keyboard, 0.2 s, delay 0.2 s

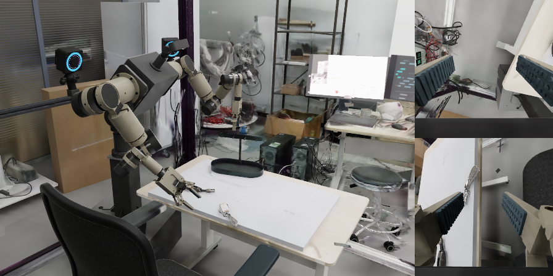R -51 772 1351, 69 72 6, -48 52 -71, 51. L 175 738 2197, -3 100 -1, -31 -2 -95, 76. Camera 884, 0 34 94, 100 0 0

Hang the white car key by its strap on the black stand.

R> d37 f7 w11 i2 e5 j7 x5
